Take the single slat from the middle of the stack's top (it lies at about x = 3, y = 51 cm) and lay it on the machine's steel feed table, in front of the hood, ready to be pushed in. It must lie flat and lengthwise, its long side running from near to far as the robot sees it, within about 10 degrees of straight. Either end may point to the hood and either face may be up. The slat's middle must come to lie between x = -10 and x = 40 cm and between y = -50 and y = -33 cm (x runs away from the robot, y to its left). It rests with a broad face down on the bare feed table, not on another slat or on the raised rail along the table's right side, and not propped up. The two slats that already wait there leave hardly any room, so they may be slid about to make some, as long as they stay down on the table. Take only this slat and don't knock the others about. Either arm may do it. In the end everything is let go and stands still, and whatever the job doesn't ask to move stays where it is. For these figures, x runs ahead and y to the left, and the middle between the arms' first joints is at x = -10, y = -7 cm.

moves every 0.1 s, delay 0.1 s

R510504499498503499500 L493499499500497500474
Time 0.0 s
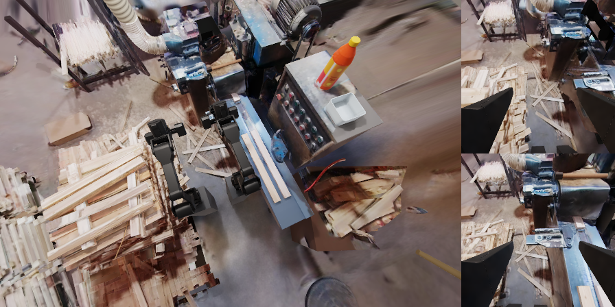C572 R483712377477565572596502529087 L417714359468566568592505539086

R521509498497506499500 L486498499499495500474
R538515494494511499500 L476496497498491499488
R549518491492515498500 L469495495498488499509
R565523484490521498500 L460494491498483498500
R574525479489526499500 L455494487497481498500
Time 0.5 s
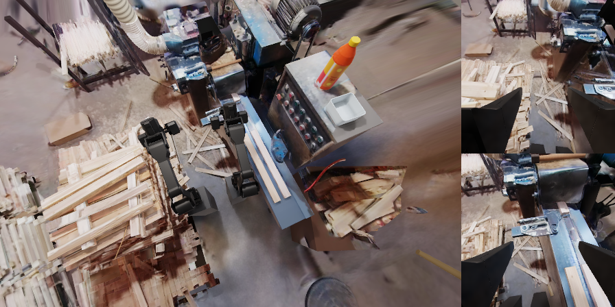C572 R503719374494574567600501508086 L404712357458568560584504554060

R578524471489529500500 L451494482497480497500
R577523465489530501500 L451494479497480497500
R571519459490531502500 L452497475497479497500
R567517456491532503500 L454498473497479496500
R560515451492532503500 L456499469497479496500
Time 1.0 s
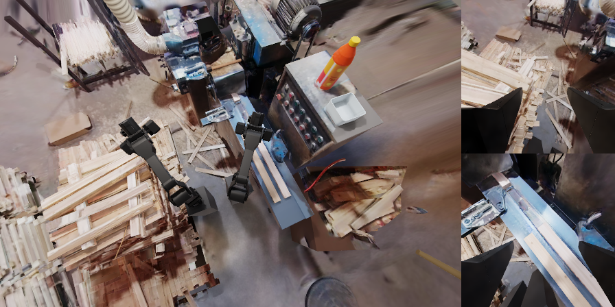C572 R537729358522584549592499461086 L382711346445573540562504578060

R555513449493532504500 L457499466497479496500
R549510446494532504500 L460501462497480495500
R545508444495532505500 L462502460497480495500
R540506441496532506500 L465503457497480495500
R537503441497532505500 L468503456498480495500
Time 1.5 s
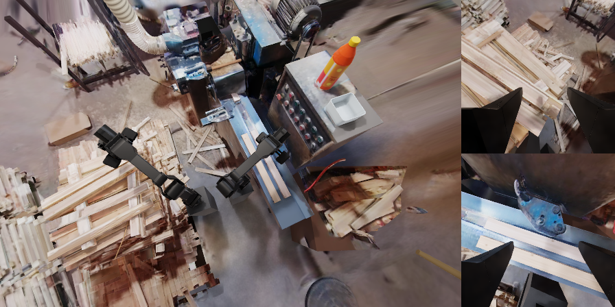C572 R564734329536591519552497415086 L359712324441580512528506596060

R533501439498532505500 L471504454498480494500
R531499436498532505500 L473506453498480494500
R530497432499532505500 L477506450499481494500
R529497429499532505500 L479506450499481494500
R530497424500532504500 L483507449499482494500
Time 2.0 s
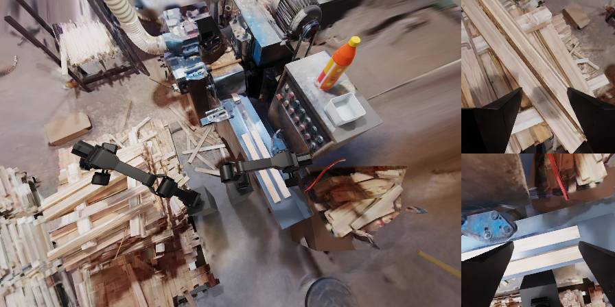C572 R580734297531595496498497400086 L347715298449586491494507600060

R531497421500531504500 L486508450500482494500
R532500424501526503500 L490508452500484494500
R532503430501521503500 L493508455500485495500
R529507440501516502500 L495508462501488496500
R528508449500512501500 L496507466501489496500
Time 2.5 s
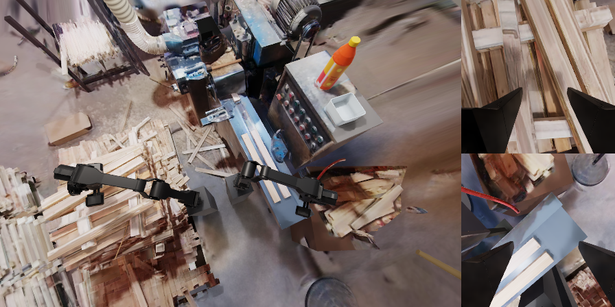C572 R596736263521597486457496410086 L343719273462590478468509594060

R524511460501508501500 L498506473501492496500
R522510467500506500500 L499506477501494497500
R517508477500504500500 L499505483501495498500
R513507483 L500504487500496499500
R508503492 L500502494
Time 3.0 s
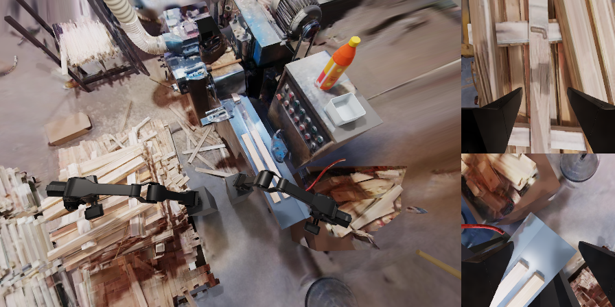C572 R606741248518597485449496414086 L343722262469592476458510590060

R503500498
hold
hold
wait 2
L498503499
L495508498
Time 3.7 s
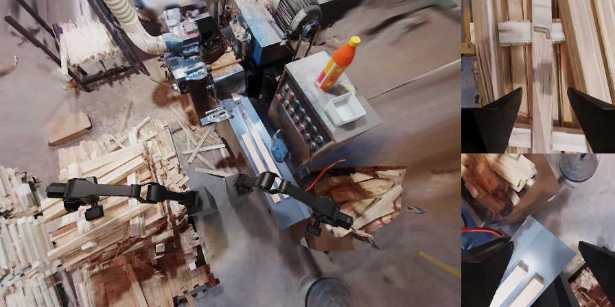C572 R606741248518597485448496414086 L343723262469592475457510590060

L490517496
L487524495
L486528495
L486528495
L488523495
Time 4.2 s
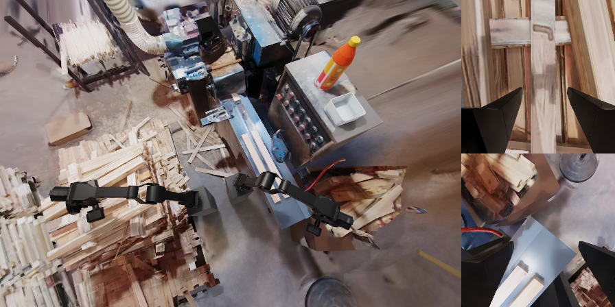C572 R606741247518597485448496414086 L337734259469592475457510590060

L489520496
L493514498
L496510499
L498504500501500499460
L499502500501500499460
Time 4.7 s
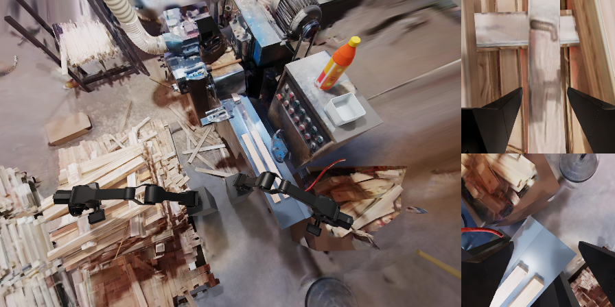C572 R606741247518597485448496414086 L334740258469592475457510590053

L500501500500500500460
L500501500500500500463
L500500501500500500463
L500500501500500500463
hold
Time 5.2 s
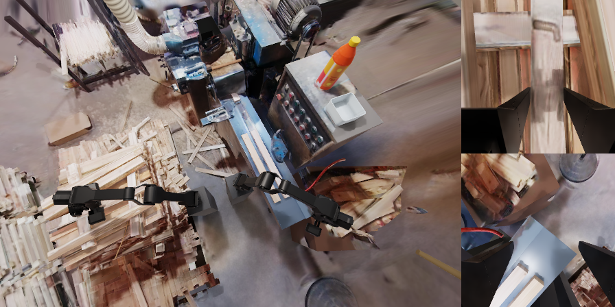C572 R606741247518597485448496414086 L334740258469592476457509590038

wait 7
L500499499
L500497500
L501490500
L502484501
L508478503
L513476505
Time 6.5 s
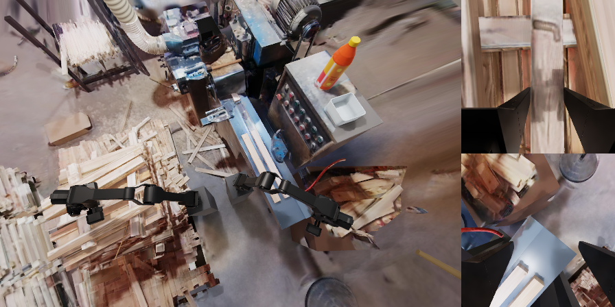C572 R606741247518597485448496414086 L335735258469592476457509590038

L515477506
L515477506
L513482506
L511486504
L506491502
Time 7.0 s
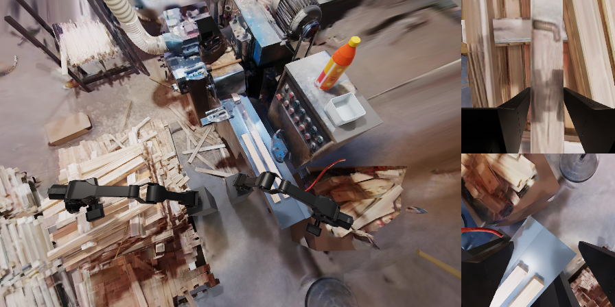C572 R606741247518597485448496414086 L342726262469592476457510590038

L503495501
L502497500
L500498500
L500498499
L500498499
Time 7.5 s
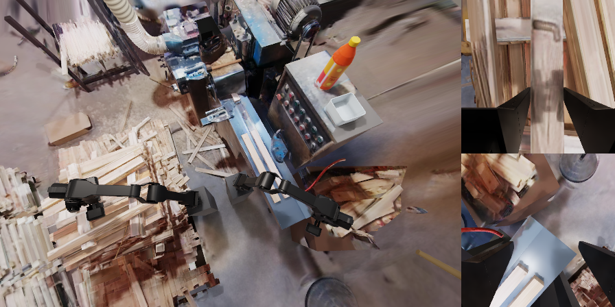C572 R606741247518597485448496414086 L343725262469592476457510590038

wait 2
L505495509500501500490
L511490518
L517487535501503502490
L521485546501505502490
L524488560501506502490
L526490568501507503490
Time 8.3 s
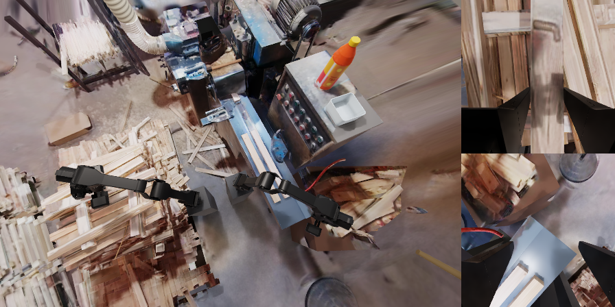C572 R606741247518597485448496414086 L350718281466591478463509592038

L528495571502507503490
L529498571502508503490
L532501568502508502490
L536502567502509502490
L540505563502510501490
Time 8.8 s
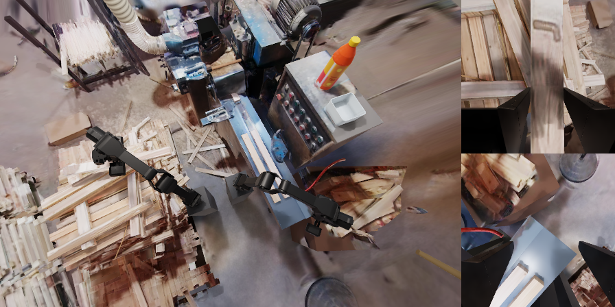C572 R606741247518597485448496414086 L365717317458590486476505597038

L543507561502510501490
L549509558502510500490
L552509555502510500490
L557510550502511500490
L560511546501512499490
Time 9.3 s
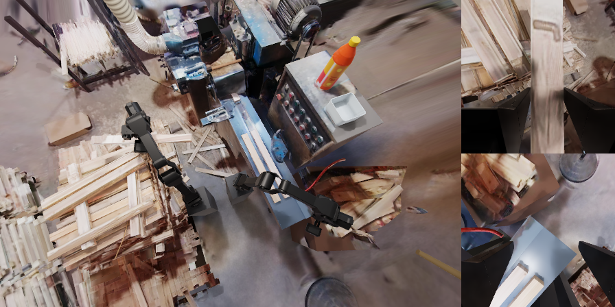C572 R606741247518597485448496414086 L389721346455589496494502600038

L563513541501512499490
L565514537500512499490
L568515531499513499490
L570516527499514499490
L571517520498514499490
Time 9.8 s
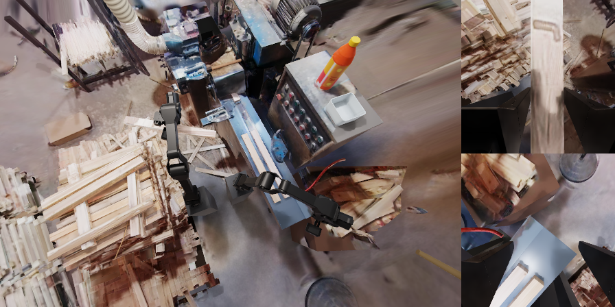C572 R606741247518597485448496414086 L423728365457590505517502599038

L572518516498515500490
L573519509497516500490
L574520504497516500490
L574520498497516501490
L573521494497517501490
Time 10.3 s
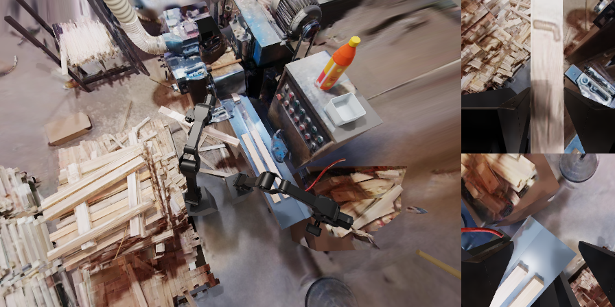C572 R606741247518597485448496414086 L459737370459590513543507590038

L572522487497517501490
L570523483497517501490
L568523476497518501490
L567523472498518500490
L562525467498517500490
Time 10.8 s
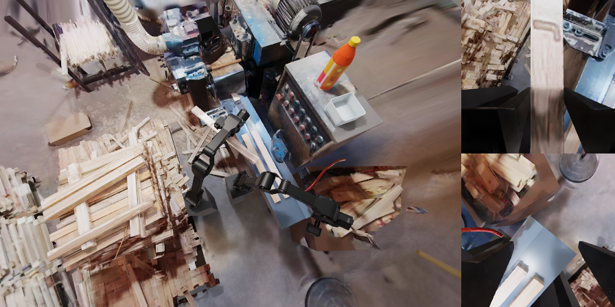C572 R606741247518597485448496414086 L495748362463590521568511572038

L559526464498516501490
L548527464498514501490
L539527466499513500490
L527526472499509500490
L520524476500507500490
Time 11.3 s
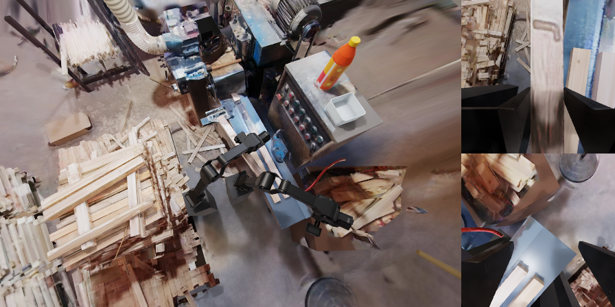C572 R606741247518597485448496414086 L516760347467591527582513555038

L512521484500505500490
L507518489500503500490
L502508495
L500503498
hold
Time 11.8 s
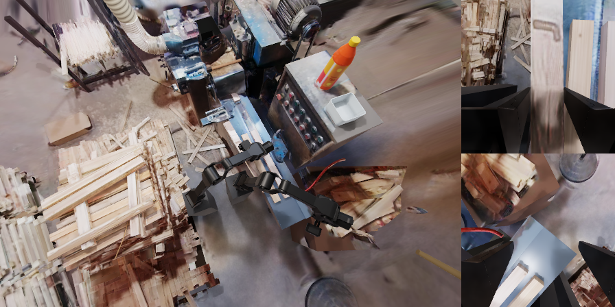C572 R606741247518597485448496414086 L521768341469591529585513550038

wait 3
L502503500500502499490
L504506501500503497490
L505512501501504496490
L506517502501505495490
L505519502501505496490
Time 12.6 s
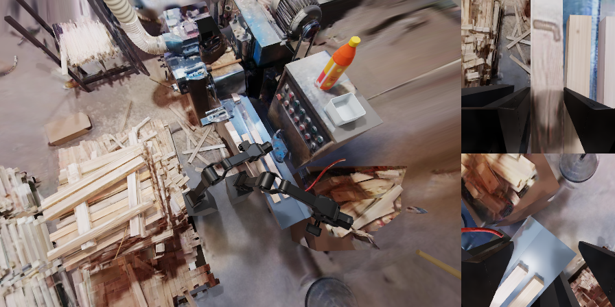C572 R606741247518597485448496414086 L523773341475592531588508546038

L505519502501504496490
L503516501501502498490
L502513500500501499490
L501509500
L500507500
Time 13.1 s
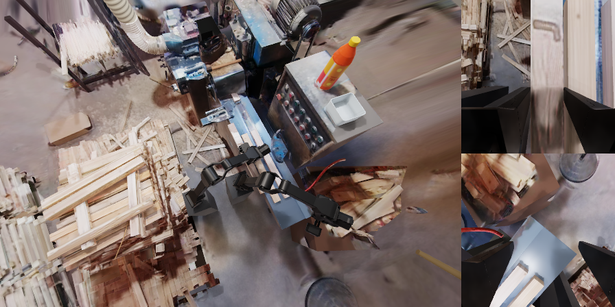C572 R606741247518597485448496414086 L524780342480592532590504543038

L502503501
L503502501
L508501503
L510501503
L513500504
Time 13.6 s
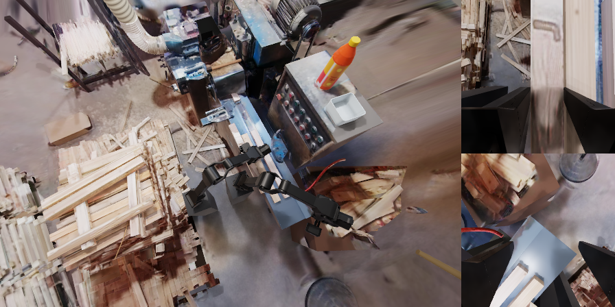C572 R606741247518597485448496414086 L526781342480592532590505543038

L514500505
L513501504
L511502504
L507503503
L505503502
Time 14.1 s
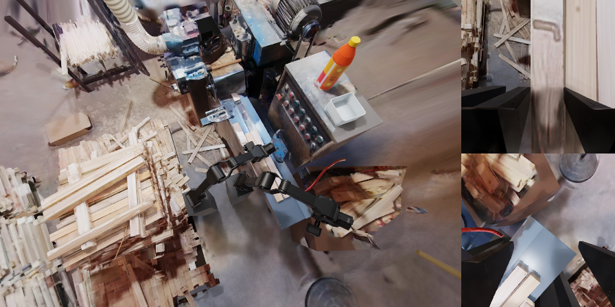C572 R606741247518597485448496414086 L532782345480592532590505542038

L503502501
L502502500
hold
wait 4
L499501500500500500514
L499501500500500500511
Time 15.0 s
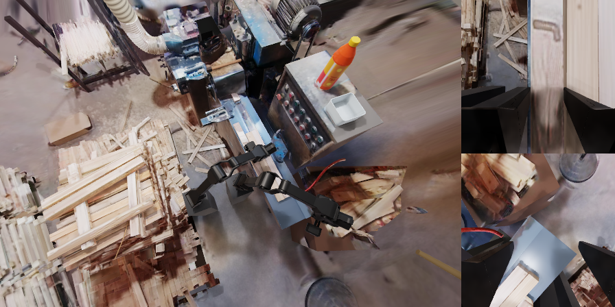C572 R606741247518597485448496414086 L533783345480592532590505543038

L498500500500500500511
hold
L499496500
L499494500
L499484501
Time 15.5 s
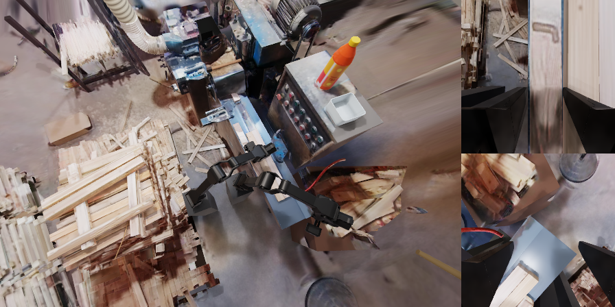C572 R606741247518597485448496414086 L533781345480592533590505543049

L499476500
L496468501
L493465501
L490467502500500500522
L489471501500500500522
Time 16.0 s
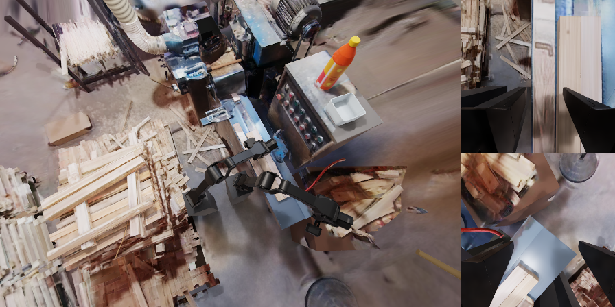C572 R606741247518597485448496414086 L531766345480592533590504543060

L492481501500500500510
L495488501
L497495500
L498497500
hold
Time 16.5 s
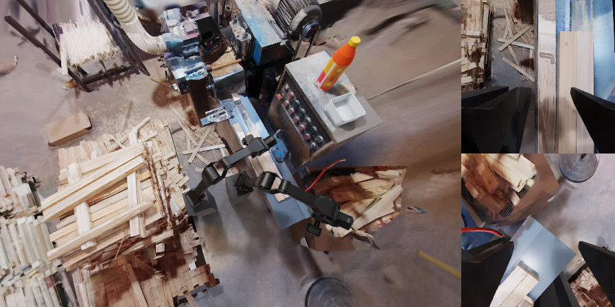C572 R606741247518597485448496414086 L528760346480592533590504543070

hold
hold
hold
hold
hold
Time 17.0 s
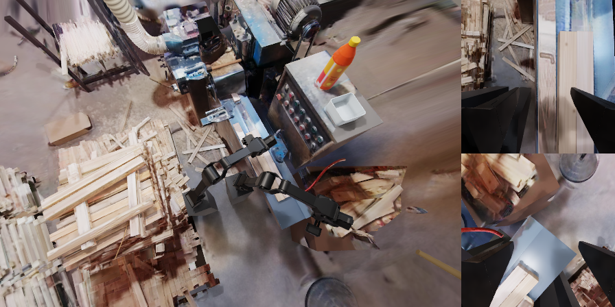C572 R606741247518597485448496414086 L528760346480592533590504543070

hold
hold
hold
hold
hold
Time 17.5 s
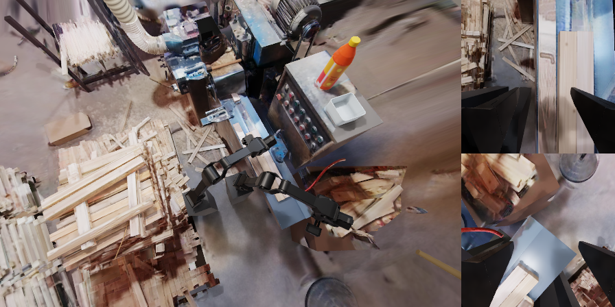C572 R606741247518597485448496414086 L528760346480592533590504543070

hold
hold
hold
hold
hold
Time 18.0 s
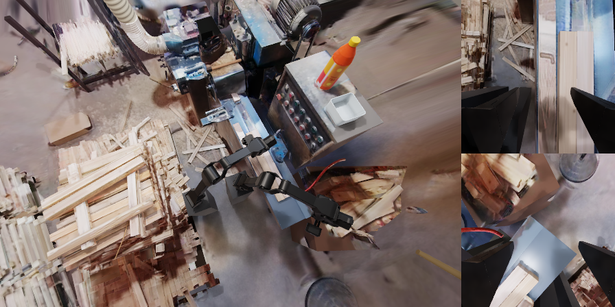C572 R606741247518597485448496414086 L528760346480592533590504543070

done
